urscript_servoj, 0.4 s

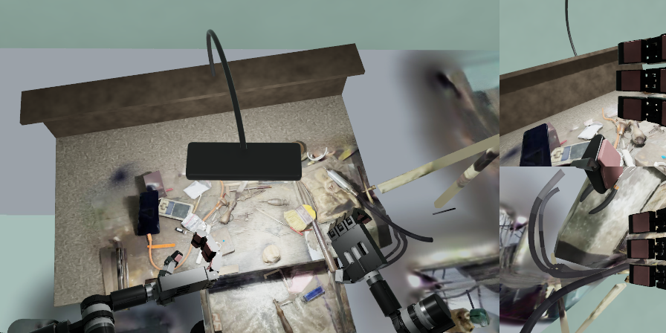R joints 94 -71 -114 -83 -18 -6 -3, 429 -291 79, 30 52 -80, 93 -36 11, 63, tips -26 91 162, -21 154 180, -26 178 157, -24 197 129. L joints 55 50 165 109 113 11 114, 392 220 165, 43 -12 -90, -59 72 -37, 48, tips -23 -99 155, -27 -145 160, -34 -167 137, -34 -185 109. Camera 42 24 1452, 43 1 -90, 1 -100 -1
servoj([1.6485, -1.2478, -1.9951, -1.4436, -0.3175, -0.1081, -0.0587]) # right
rq_move(118) # right
set_thumb([-0.026, 0.091, 0.162]) # right
set_index([-0.021, 0.154, 0.180]) # right
set_middle([-0.026, 0.178, 0.157]) # right
set_ring([-0.024, 0.197, 0.129]) # right
servoj([0.9577, 0.8797, 2.8796, 1.8985, 1.9674, 0.1869, 1.9878]) # left
rq_move(155) # left
set_thumb([-0.023, -0.099, 0.155]) # left
set_index([-0.027, -0.145, 0.160]) # left
set_middle([-0.034, -0.167, 0.137]) # left
set_ring([-0.034, -0.185, 0.109]) # left

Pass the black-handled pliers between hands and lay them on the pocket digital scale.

rq_move(120) # right
set_thumb([-0.025, 0.091, 0.162]) # right
set_ring([-0.025, 0.197, 0.129]) # right
servoj([0.7449, 0.8277, 2.8904, 1.9619, 1.4213, 0.5320, 2.4254]) # left
rq_move(156) # left
set_thumb([-0.023, -0.099, 0.156]) # left
set_middle([-0.034, -0.168, 0.137]) # left
